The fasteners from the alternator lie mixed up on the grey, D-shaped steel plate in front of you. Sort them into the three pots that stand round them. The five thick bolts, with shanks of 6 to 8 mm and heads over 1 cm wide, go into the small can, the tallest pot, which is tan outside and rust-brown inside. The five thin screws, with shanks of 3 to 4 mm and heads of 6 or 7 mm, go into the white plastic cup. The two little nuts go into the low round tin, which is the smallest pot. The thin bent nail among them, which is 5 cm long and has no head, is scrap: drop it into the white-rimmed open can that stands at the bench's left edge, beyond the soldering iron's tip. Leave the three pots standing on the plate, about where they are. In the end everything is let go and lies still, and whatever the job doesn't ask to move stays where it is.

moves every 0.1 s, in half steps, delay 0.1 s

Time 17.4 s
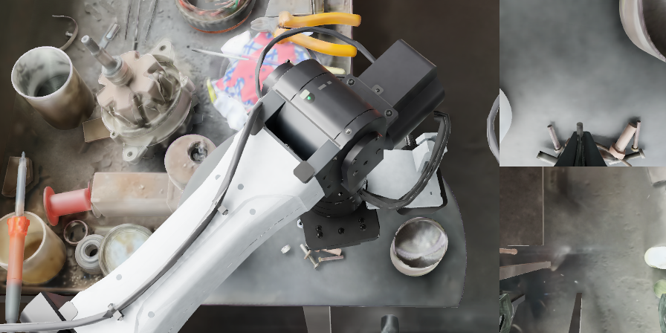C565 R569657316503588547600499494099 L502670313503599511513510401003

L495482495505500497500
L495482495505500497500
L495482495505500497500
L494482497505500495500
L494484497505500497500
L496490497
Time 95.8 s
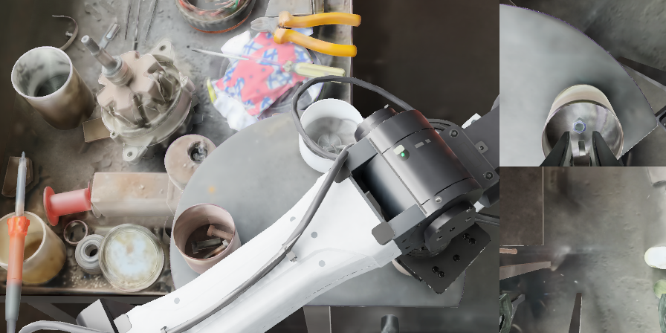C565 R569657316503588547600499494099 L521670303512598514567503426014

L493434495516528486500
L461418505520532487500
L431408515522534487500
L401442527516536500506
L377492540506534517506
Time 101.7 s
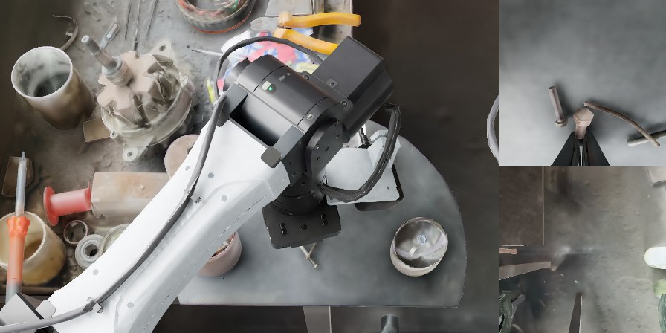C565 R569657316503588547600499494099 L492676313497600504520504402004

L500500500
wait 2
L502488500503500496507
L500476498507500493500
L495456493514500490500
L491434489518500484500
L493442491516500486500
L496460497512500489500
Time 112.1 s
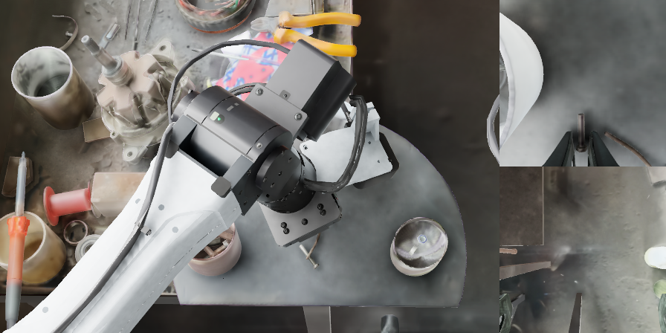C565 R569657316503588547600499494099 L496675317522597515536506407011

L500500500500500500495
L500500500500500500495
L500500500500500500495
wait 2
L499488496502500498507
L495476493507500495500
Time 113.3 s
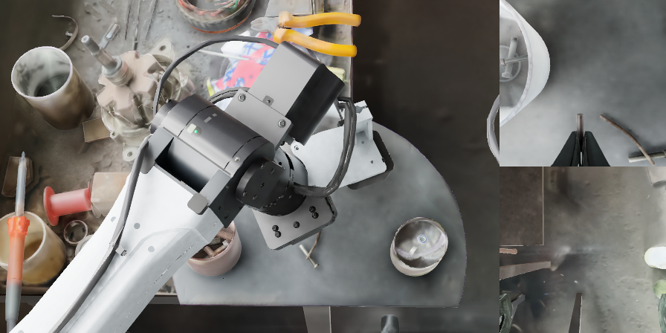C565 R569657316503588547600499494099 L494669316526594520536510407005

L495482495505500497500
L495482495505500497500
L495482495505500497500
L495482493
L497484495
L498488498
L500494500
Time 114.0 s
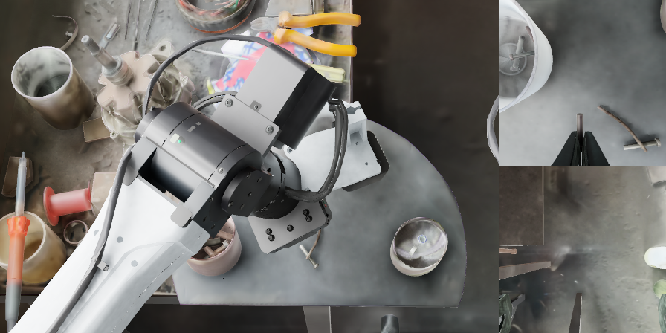C565 R569657316503588547600499494099 L494667315527594522536511407005

hold
hold
hold
hold
hold
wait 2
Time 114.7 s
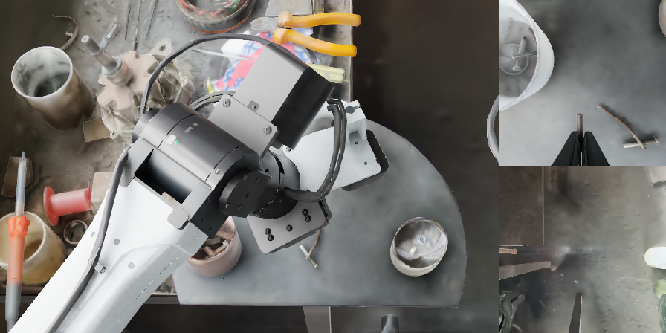C565 R569657316503588547600499494099 L493666315527594522536511407005

hold
L498480502500500502500
L496458501499500506500
L506432531507498505500
L514426558511496508500
L525458582511496510500
L530494593511496510500
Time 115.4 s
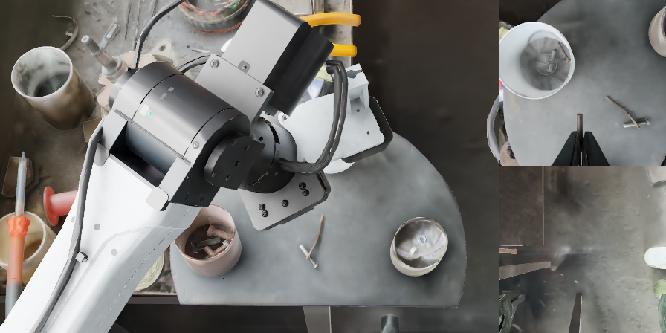C565 R569657316503588547600499494099 L495650319527592527537516408005

L523520582507496511500
L514548560496496518500
L508558542491496519500
L508566533489496521500
L504556527492496517500
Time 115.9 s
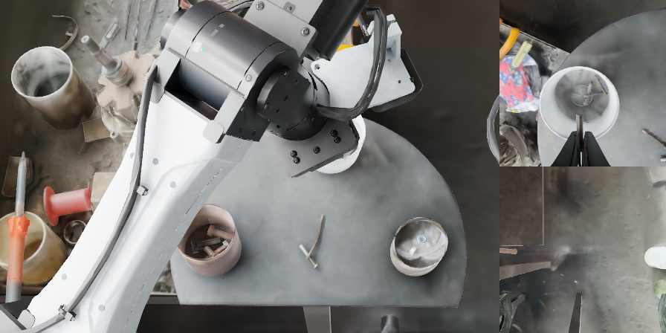C565 R569657316503588547600499494099 L500655330521594527536518409005

L505550521492496515500
L506544517492496513500
L506544515492496511500
L506544515492496511500
L504540513492496511500
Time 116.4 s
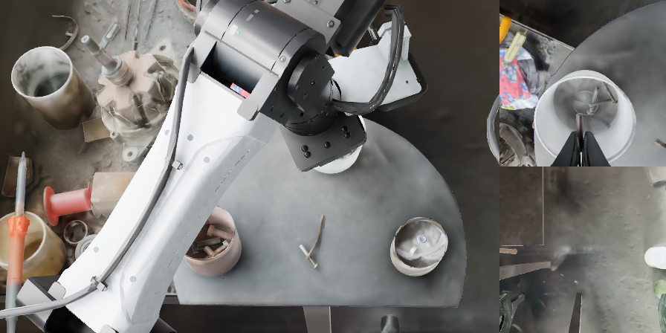C565 R569657316503588547600499494099 L500660332515596524536518408005

L506544513492496511500
L507544511492496511500
L507540509492496511500
L507536507493496509514
L507532507495496507505
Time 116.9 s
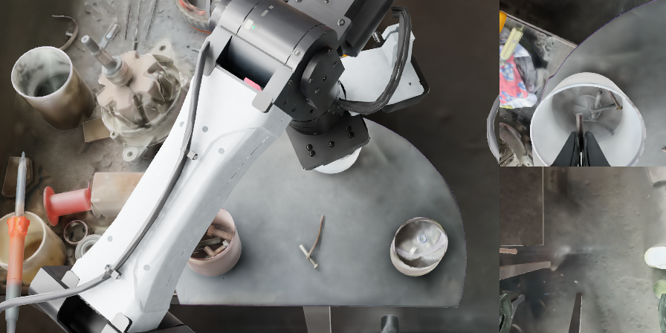C565 R569657316503588547600499494099 L501664333512597522535517408010

L505526507495496505500
L505524505497496506500
L505524505497496506500
L505524505495496505500
L503524506495496503500
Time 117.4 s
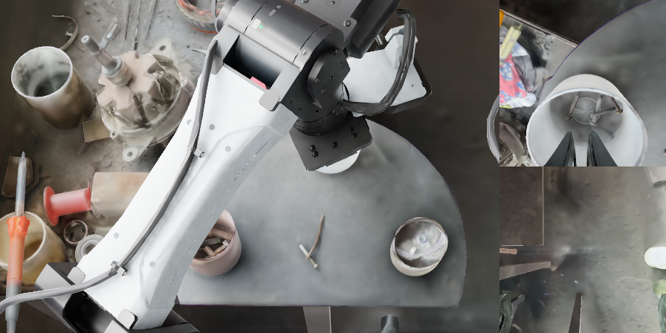C565 R569657316503588547600499494099 L501665333510597522536517408011

L503518506
L500508502
L500504502
L500504500
hold
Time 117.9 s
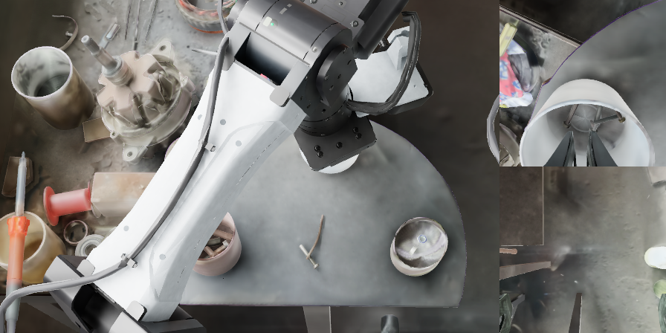C565 R569657316503588547600499494099 L501666334509597521537516408011

hold
hold
hold
L500490498501484494500
L498478498502466486500
L497450492506438473500
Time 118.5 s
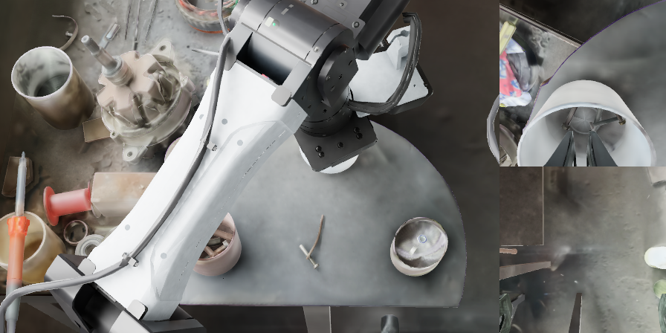C565 R569657316503588547600499494099 L501667334509597521542515411011

L496422487507416461500
L487406450507402452500
L477396414505396448500
L471438377492392456507
L468492364476388466507
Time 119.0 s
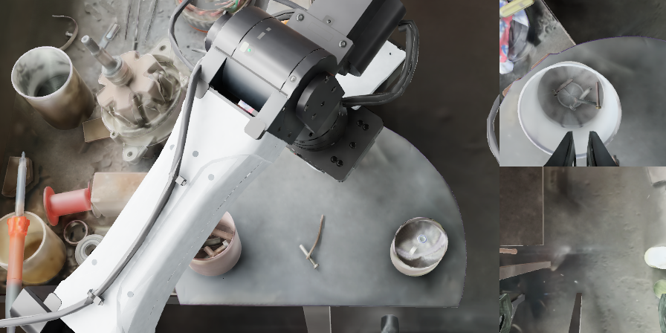C565 R569657316503588547600499494099 L499657322517595528584501446013

L472540379467384477500
L477558400464380485500
L482550427471378488500
L486540442477378489500
L487526460485390490500
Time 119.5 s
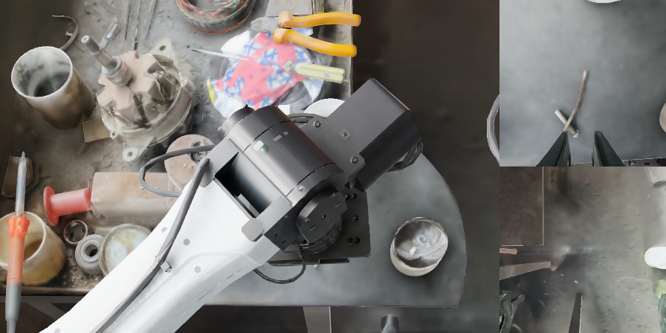C565 R569657316503588547600499494099 L495671300503599512598494521017

L492516473491404491500
L494504483495432491500
L498500488497456494500
L499494490499476494500
L499492492501488494500
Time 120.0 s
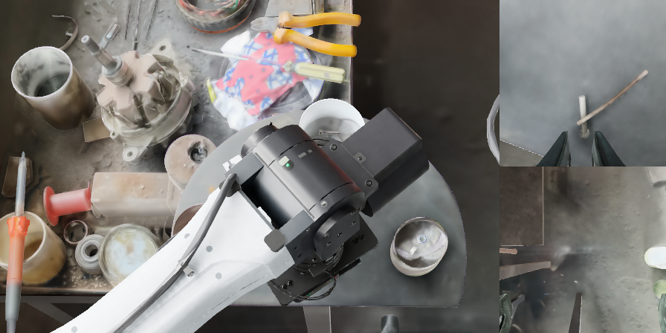C565 R569657316503588547600499494099 L495674298500600510584495554017

L499492492501494496500
L497490492
L497490494
L497490494
L497490494
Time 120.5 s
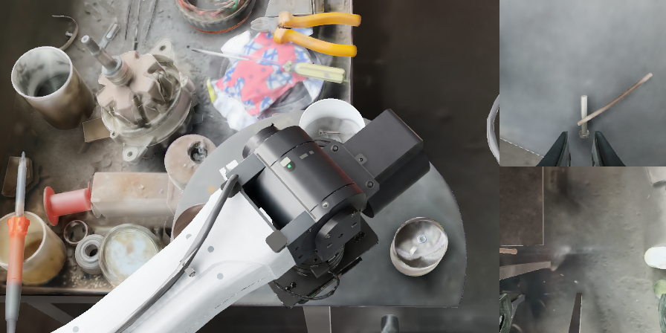C565 R569657316503588547600499494099 L495675298500600510583494556017

L497490494
L497492495
L498496498
hold
hold
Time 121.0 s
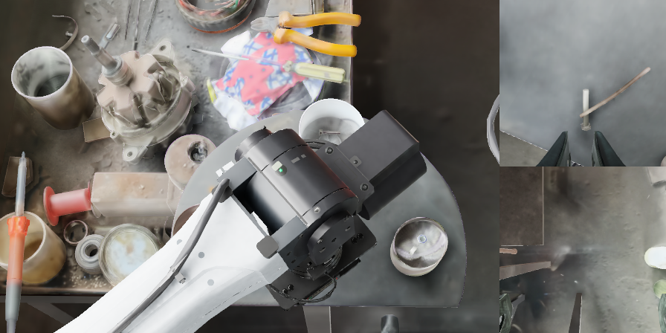C565 R569657316503588547600499494099 L495674297502599510583493556017

hold
L502506500
L504512503497500504500
L504516501495500505500
L504518503495500505500
L505524505493500507500
L507528505493500509500
L507532505492500511500
L505530505492500511500
L505526505493500509500
L505524507495500507500
L505524507495500507500
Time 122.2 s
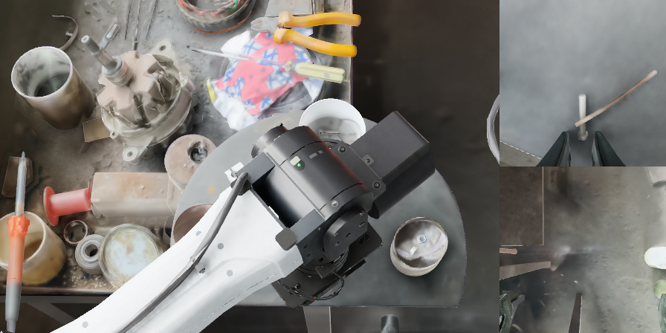C565 R569657316503588547600499494099 L495676298499600507583497556017

L505526507493500509500
L505528505493500509500
L500500500500500500500
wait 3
L500500500500500500495
L500500500500500500495
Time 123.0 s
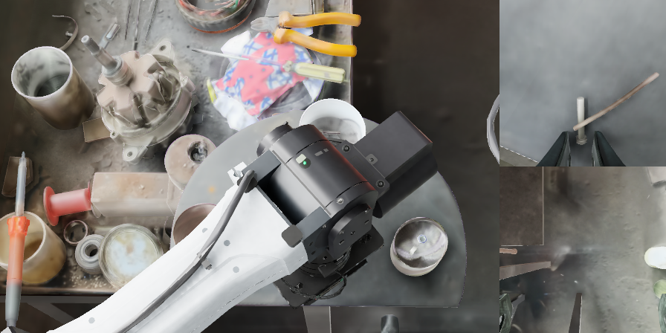C565 R569657316503588547600499494099 L496677298498600507583498556015

L500500500500500500494
L500500500500500500495
L500500500500500500495
L500500500500500500495
L500500500500500500495
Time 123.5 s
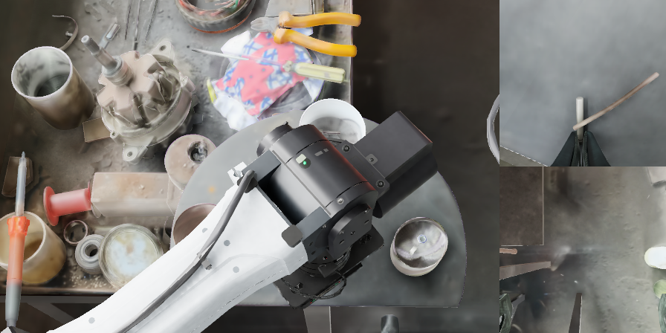C565 R569657316503588547600499494099 L496677298498600507583498556005

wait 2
L498488500503500496507
L496476497505500493500
L493456495512500486500
L489438492517500480500
L491450495512500484500
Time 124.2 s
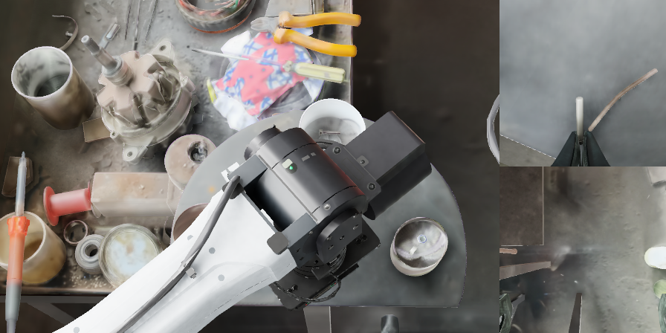C565 R569657316503588547600499494099 L494672297504599511583491556005

L496470499507500491500
L502488502
L503494505
L503494505
L503494505
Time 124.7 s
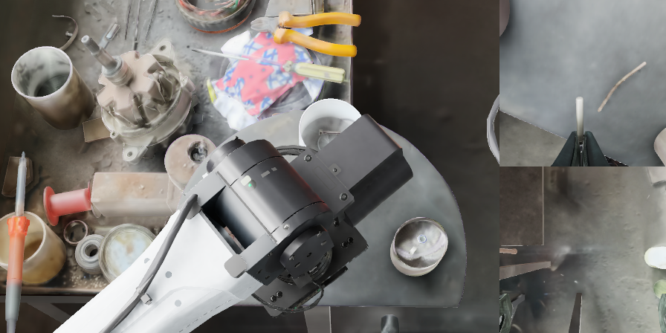C565 R569657316503588547600499494099 L494669296507599514582486555005

L503494505
L501496504
L502500502
hold
L500504502
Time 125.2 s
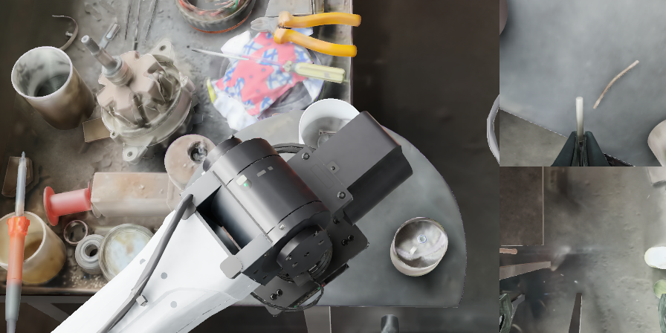C565 R569657316503588547600499494099 L494668296508599514582485555005

L500504502
hold
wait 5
L507488519503496494500
L515474538504492488500
L527452570505488476500
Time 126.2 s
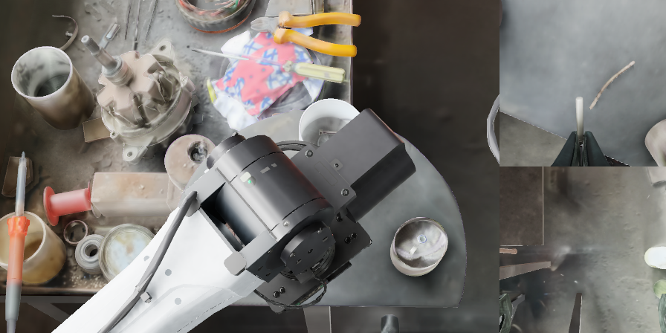C565 R569657316503588547600499494099 L496665300512598516580481557005

L534438593506484469500
L532444593506488469500
L529458581504492472500
L529466571502494474500
L523476550501498480500
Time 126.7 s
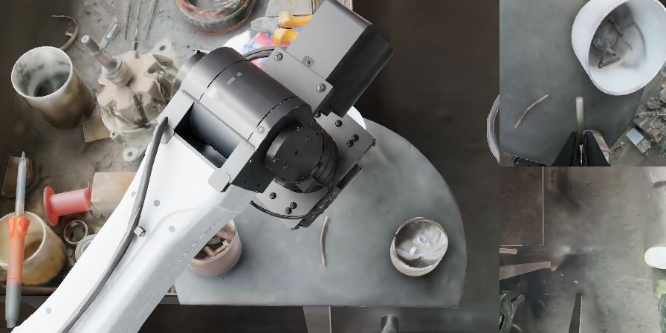C565 R569657316503588547600499494099 L501656318527594523568465564005

L518500545494496487500
L516516545489494490500
L512528548487492492500
L508522531491494495500
L503520519491494495500
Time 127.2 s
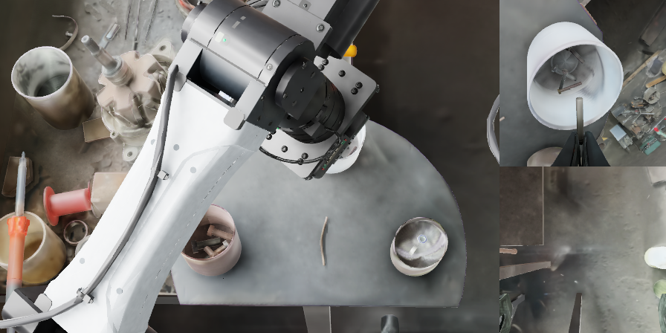C565 R569657316503588547600499494099 L504660327529594520564466569005

L502516512491492495500
L500520512489490494500
L500524512488490496500
L501524510488490498500
L501520508490492499500
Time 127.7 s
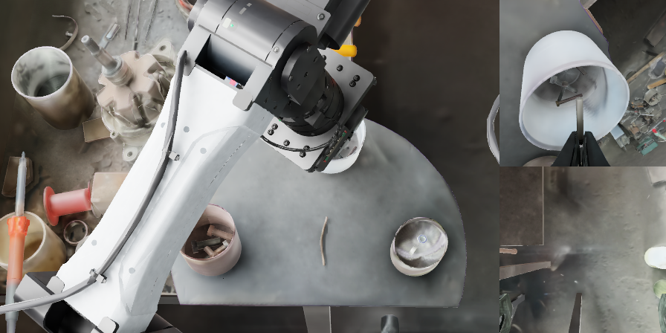C565 R569657316503588547600499494099 L504662328529594516561469573005

L499520508490492499500
L497518508490492499500
L497520506490492499500
L497518506490492499500
L497514504492494499514
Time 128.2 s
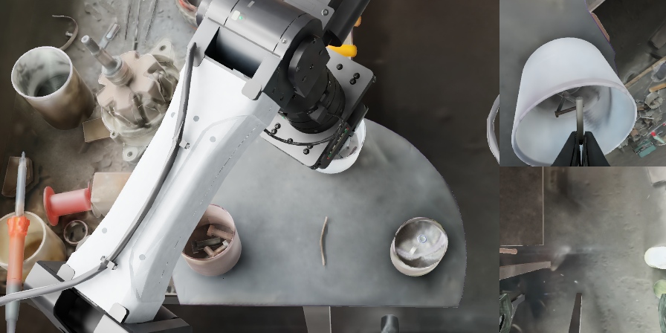C565 R569657316503588547600499494099 L504665329528595513558472576008

L498512502494496497505
L498510502494496497500
L496508501
L497506504
L498506502
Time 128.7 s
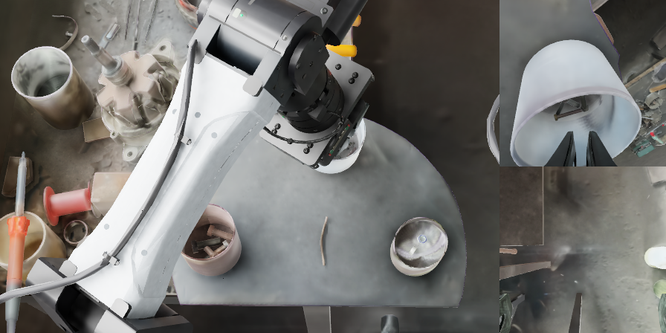C565 R569657316503588547600499494099 L503666329528595512557474578010

L500506500
hold
hold
hold
hold
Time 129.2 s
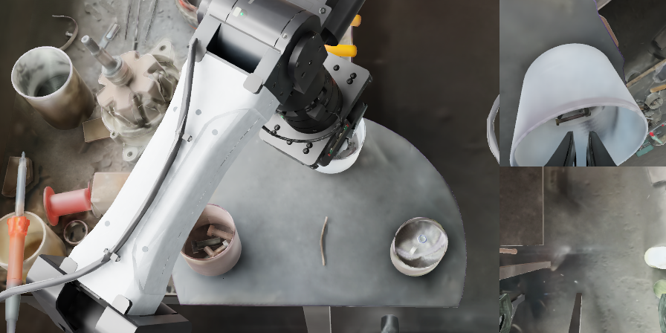C565 R569657316503588547600499494099 L504667329529595511556474578010

hold
hold
hold
hold
hold
L500496500
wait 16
L498490498506510501500
L496482497514520502500
L493458493526536504500
L487436488538550503500
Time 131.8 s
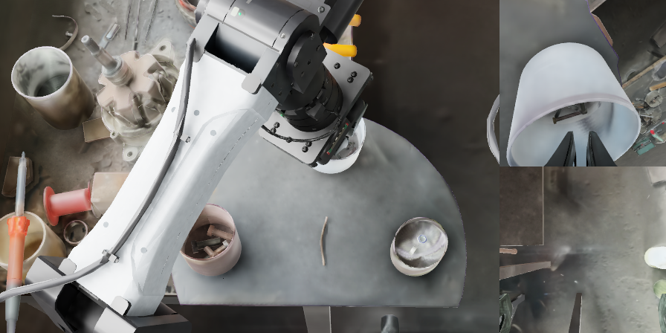C565 R569657316503588547600499494099 L503664329530594514563470572010

L480424455543558508500
L472424423542562516500
L470470395530564528500
L468524383517562541500
L473574405503562551500
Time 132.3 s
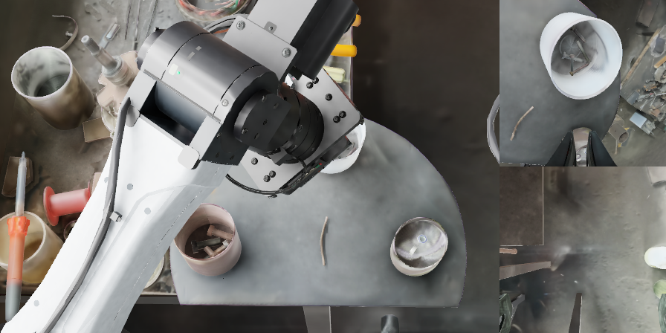C565 R569657316503588547600499494099 L498655312528594521586466537010

L477594432497560554500
L483592463495562552500
L485582476496564546500
L491566491497560536500
L495562495495554534500
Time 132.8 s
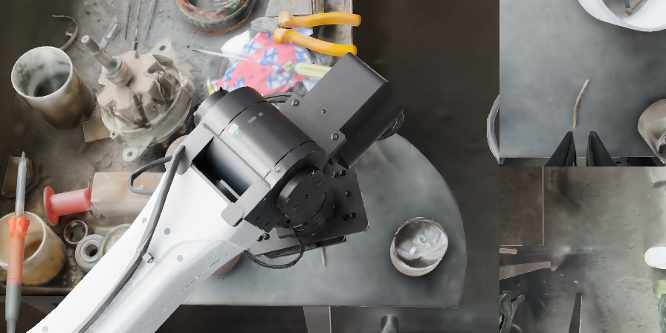C565 R569657316503588547600499494099 L495666305511599513599488508010

L498552500494542525500
L500546498493530521500
L498536498494520517500
L500532498496514514500
L501528496496510512500
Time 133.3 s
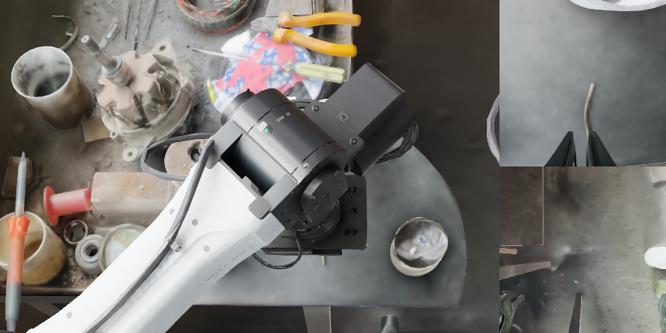C565 R569657316503588547600499494099 L495670306506599511600495493010

L499528496496508512500
L501526496496508512500
L501526496496508512500
L502522498497506508500
L500514500497504506500
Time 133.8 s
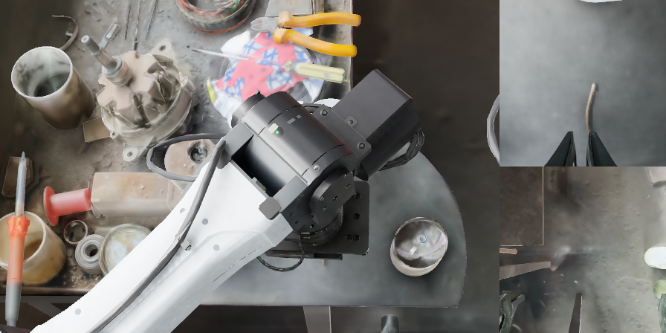C565 R569657316503588547600499494099 L495672305502600509600499490010

L500506502
hold
hold
hold
L504506501
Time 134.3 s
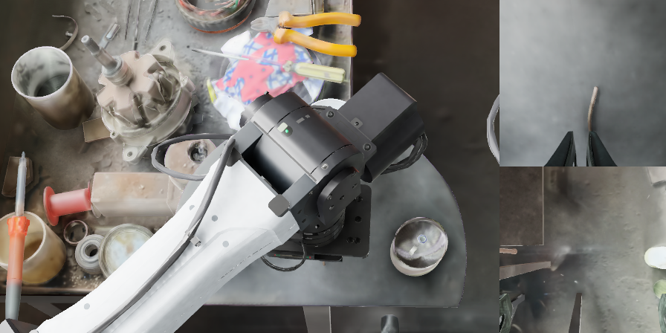C565 R569657316503588547600499494099 L495673305501600509599500489010

L508510501498500500500
L510514501496500499500
L510516503494500501500
L508518501494500503500
L508516501494500503500
L506510501
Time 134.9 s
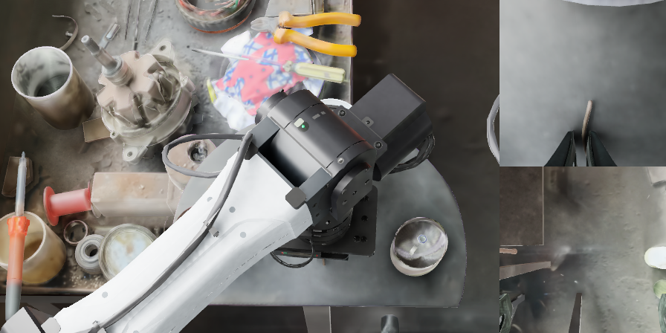C565 R569657316503588547600499494099 L496676306498600507599502489010

L500500500500500500500
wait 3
L500500500500500500495
L500500500500500500495
L500500500500500500495
hold
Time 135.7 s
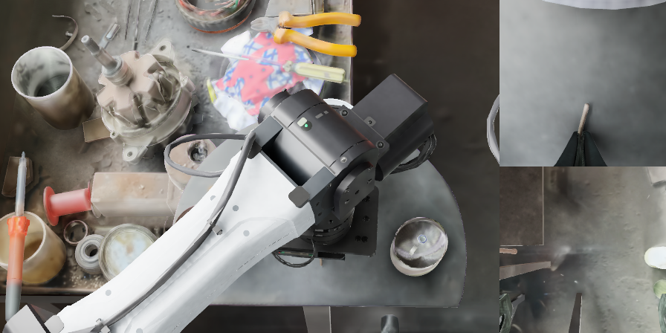C565 R569657316503588547600499494099 L496676306499600507599502488002

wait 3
L498488498503500496507
L496476497505500493500
L491454493512500487500
L487434490517500482500
L489436490517500482500
L491448493512500486500
L497466495507500491500
L498472498507500493500
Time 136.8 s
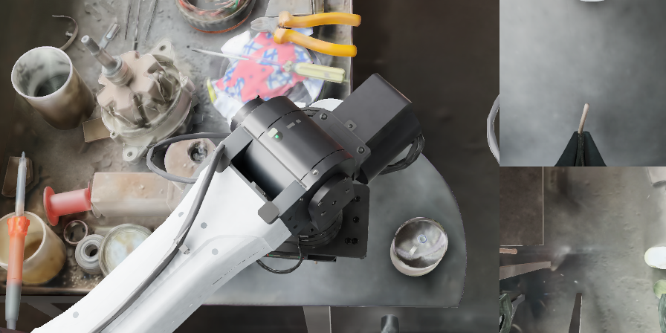C565 R569657316503588547600499494099 L495671305503599511599498488002

L498472498507500493500
L498472498507500493500
L497476495505500493500
L497480495505500495500
L498490498
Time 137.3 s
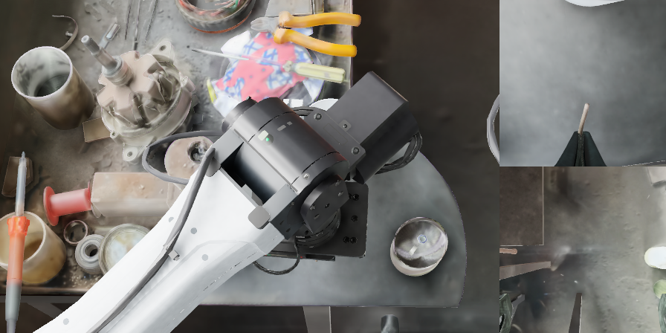C565 R569657316503588547600499494099 L495668305506599514599495488002

hold
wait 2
L491478505507500495500
L483454510514500488500
L445428535524498485500
L411412558530498486500
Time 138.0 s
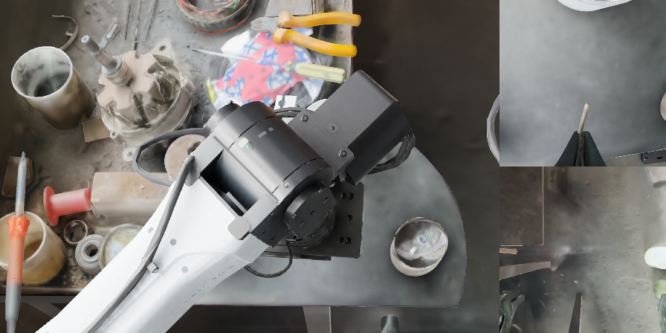C565 R569657316503588547600499494099 L493663306512597520599491487002

L384424583531498496500
L379444590525502506500
L376468594518506515500
L376480594514510518500
L379494598507512519500
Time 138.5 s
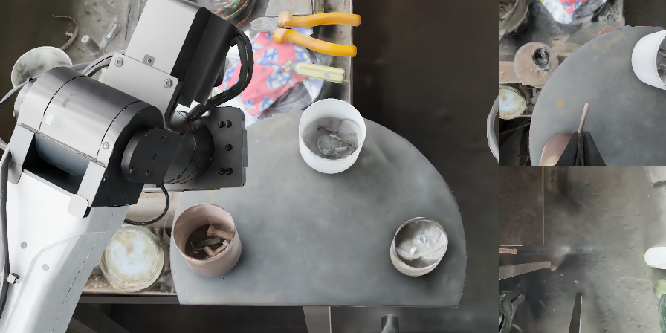C565 R569657316503588547600499494099 L466648323510591540599492494002

L385508603501512520500
L388522608497512520500
L388528608496512516500
L388536610496512514500
L388544612494512511500
